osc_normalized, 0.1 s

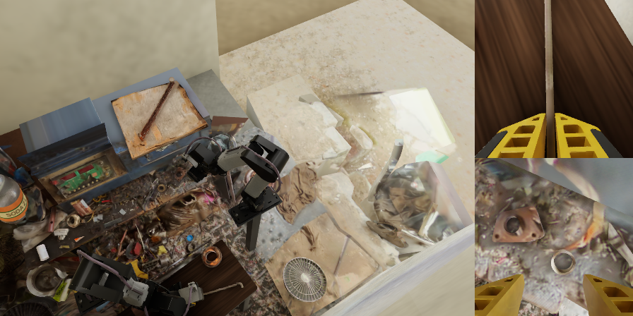R 262 -177 56, 54 22 -81, 43 -90 4, 51. L -169 64 -29, -13 -58 -80, -97 25 -2, 7. Camera -398 6 1256, 44 -26 -86, -50 -86 0

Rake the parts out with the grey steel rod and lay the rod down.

[-0.001, 0.000, -0.006, -0.003, 0.007, 0.001, -0.06, -0.001, 0.001, -0.002, -0.005, -0.001, 0.000, 1.00]
